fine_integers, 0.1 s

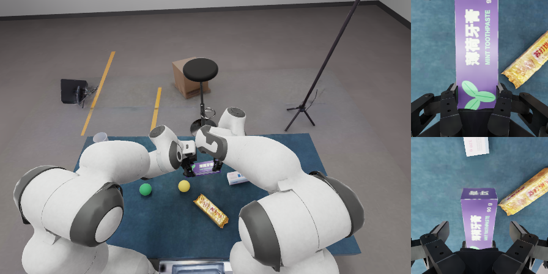R 431 -90 217, -3 25 -97, -100 -5 2, 85. L 425 11 159, 1 -34 -94, -100 -5 0, 47. Camera -90 -65 1069, 62 1 -79, -2 -100 -3
43067,-9047,21687,-21484,20424,2990,8480,42487,1085,15943,20881,-19758,3658,4671

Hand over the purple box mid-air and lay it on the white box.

42996,-8044,19547,-21354,20323,2838,8455,42511,1071,15929,20885,-19752,3657,606
